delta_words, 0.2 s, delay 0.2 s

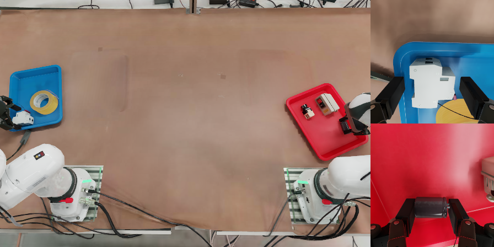R 738 1009 317, 0 100 1, -14 -1 99, 47. L -822 995 358, 0 100 1, -23 -1 97, 83. Camera 1033, -2 95 31, 100 2 0

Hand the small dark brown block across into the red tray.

R down 2 tipaway 0 close 40 L tipaway 0
